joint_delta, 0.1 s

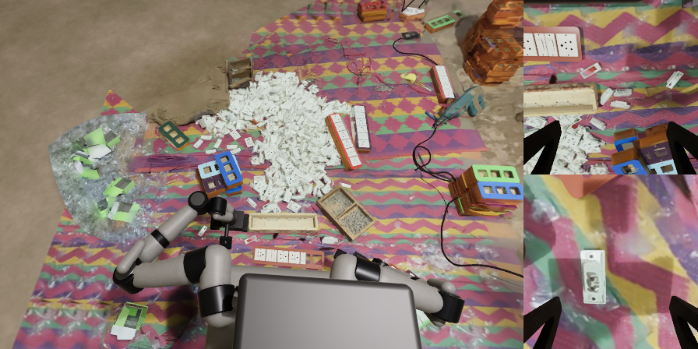R joints 0 89 -48 -121 18 22 -15, 225 -306 62, 13 21 -97, 87 -49 1, 89. L joints -3 73 -6 -142 -24 -51 -92, 305 180 277, 1 -1 -100, 1 100 -1, 89. Camera -125 40 1434, 50 3 -86, 6 -100 0

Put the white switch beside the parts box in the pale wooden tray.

R499505493501511518512500
